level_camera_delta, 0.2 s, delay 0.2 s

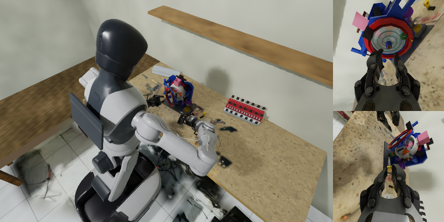R 141 969 756, -50 34 80, 42 -71 57, 11. L -26 988 940, 86 13 49, 22 77 -59, 27. Camera 1164, 0 77 63, 100 0 0

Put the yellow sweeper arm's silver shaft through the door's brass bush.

R500500500500500500489 L509501502488486499501
